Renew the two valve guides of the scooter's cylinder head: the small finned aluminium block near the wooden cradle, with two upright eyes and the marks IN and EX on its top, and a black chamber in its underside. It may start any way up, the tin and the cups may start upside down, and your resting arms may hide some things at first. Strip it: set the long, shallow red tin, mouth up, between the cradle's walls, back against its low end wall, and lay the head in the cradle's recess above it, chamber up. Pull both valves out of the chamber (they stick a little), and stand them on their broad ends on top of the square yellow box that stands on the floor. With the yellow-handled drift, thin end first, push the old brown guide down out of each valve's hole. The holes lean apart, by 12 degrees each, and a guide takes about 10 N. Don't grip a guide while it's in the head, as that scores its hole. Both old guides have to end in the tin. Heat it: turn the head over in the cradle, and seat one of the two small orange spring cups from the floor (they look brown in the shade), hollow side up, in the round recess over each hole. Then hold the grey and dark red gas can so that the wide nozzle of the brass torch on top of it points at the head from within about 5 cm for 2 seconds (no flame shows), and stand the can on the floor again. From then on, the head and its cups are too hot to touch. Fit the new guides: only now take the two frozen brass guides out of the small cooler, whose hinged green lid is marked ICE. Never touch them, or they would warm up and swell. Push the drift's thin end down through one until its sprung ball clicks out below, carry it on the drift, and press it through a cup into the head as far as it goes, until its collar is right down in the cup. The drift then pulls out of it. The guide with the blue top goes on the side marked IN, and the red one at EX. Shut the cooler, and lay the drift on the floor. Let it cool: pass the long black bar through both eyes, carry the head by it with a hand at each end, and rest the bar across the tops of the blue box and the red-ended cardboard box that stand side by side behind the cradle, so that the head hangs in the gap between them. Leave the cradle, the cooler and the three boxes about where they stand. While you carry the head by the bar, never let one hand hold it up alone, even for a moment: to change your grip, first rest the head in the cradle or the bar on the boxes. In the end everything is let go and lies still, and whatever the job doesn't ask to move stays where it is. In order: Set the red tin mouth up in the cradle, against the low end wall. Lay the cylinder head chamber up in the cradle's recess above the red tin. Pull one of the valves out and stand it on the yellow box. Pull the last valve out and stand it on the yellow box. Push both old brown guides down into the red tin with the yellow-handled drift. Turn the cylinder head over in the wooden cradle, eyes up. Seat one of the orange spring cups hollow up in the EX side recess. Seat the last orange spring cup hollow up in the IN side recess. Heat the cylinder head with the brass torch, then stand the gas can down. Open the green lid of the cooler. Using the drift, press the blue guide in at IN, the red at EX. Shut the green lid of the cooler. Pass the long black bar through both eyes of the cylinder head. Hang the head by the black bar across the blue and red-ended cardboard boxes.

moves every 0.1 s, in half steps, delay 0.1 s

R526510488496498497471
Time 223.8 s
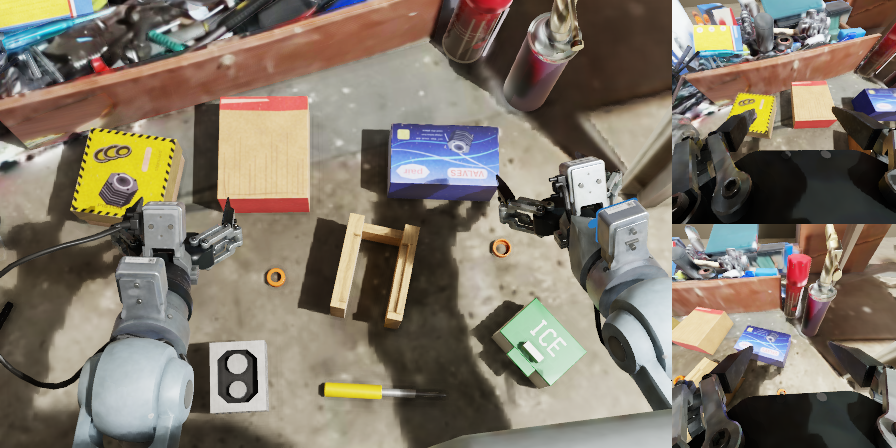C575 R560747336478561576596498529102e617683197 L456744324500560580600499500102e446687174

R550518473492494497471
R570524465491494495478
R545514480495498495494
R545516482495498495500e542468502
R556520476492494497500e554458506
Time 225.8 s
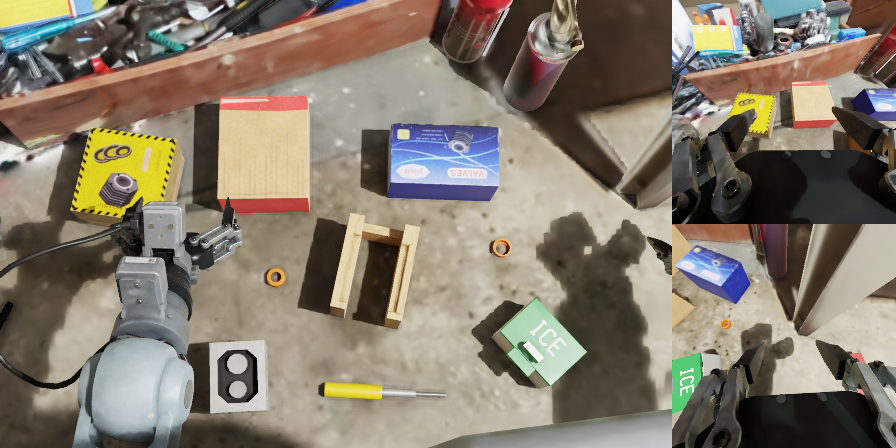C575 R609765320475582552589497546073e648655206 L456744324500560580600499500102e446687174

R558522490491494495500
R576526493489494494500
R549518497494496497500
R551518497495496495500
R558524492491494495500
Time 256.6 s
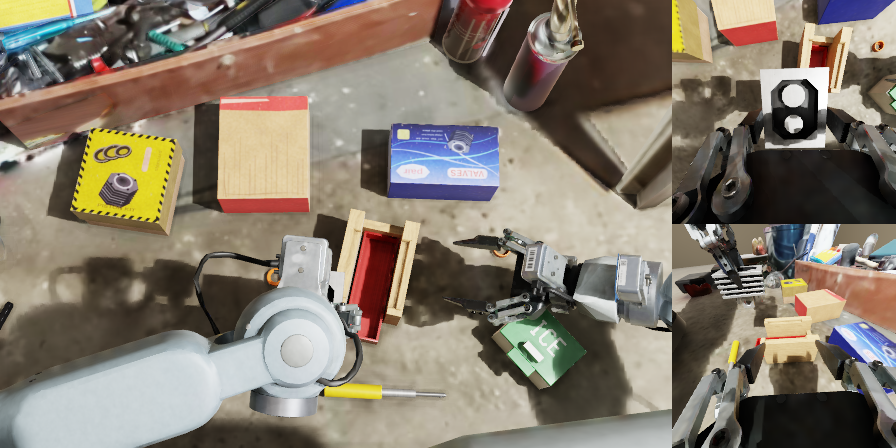C575 R535763304411542519521500598072e641672233 L495753291503597524600499490072e408672243

L530500543504504501490e522492556
L542508546502508500490
L555508552502510498490
L531504537502506500490
L522510529e518488543
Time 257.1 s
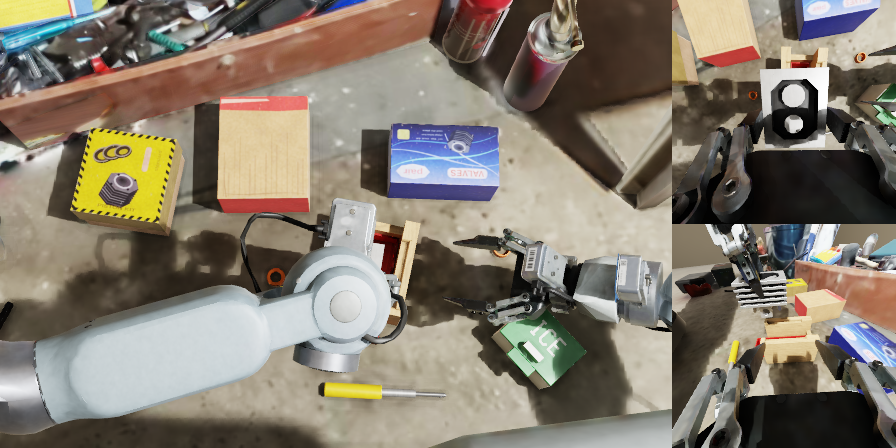C575 R535763304411542519521500598072e641672233 L506755301505597525599499484072e416674255

L521516525502504500490e518484545
L520514527504506501490
L513512524
L516508518
L514504518502502500490e510486530
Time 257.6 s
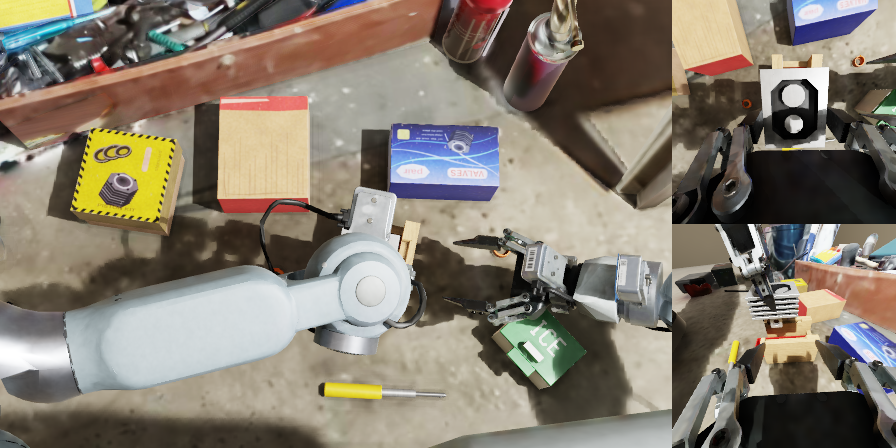C575 R535763304411542519521500598072e641672233 L510760305505597525598500482072e420673262

L510502516e508482531
L507500519
L510502518502502500490
L512502514
L508498513
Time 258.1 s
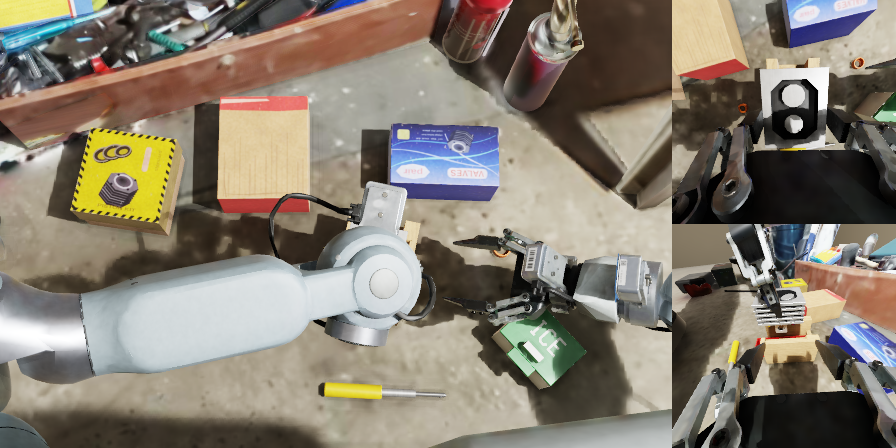C575 R535763304411542519521500598072e641672233 L513763307505597525598500480072e423671266

L503496510e500488512
L503494508e498488512
L503492508
L503492508
L503492508
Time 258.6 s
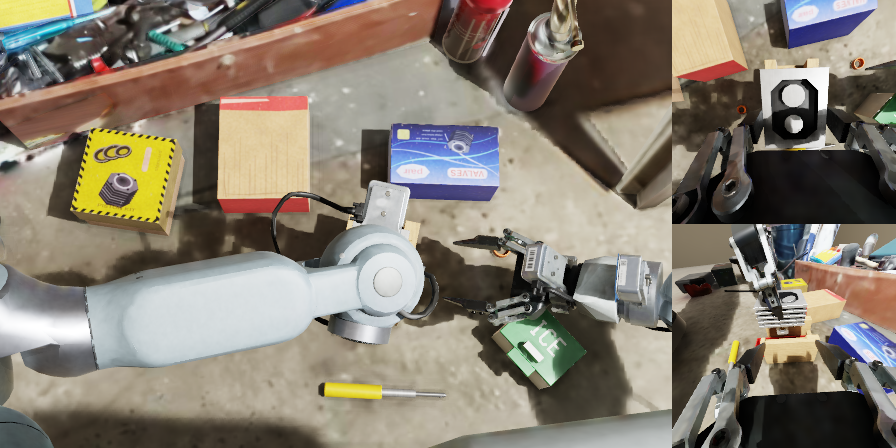C575 R535763304411542519521500598072e641672233 L513763307505597525598500480072e423671267

L503492506
L501494504
hold
hold
hold
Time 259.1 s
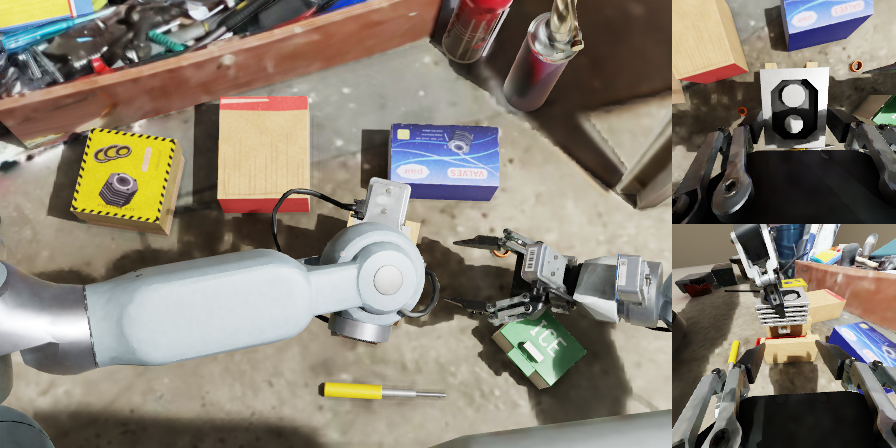C575 R535763304411542519521500598072e641672233 L513762308505597525598500480072e424671268

hold
L502508502
L504516503
L502518500
L499516494
L499512496
L501510496e503494510
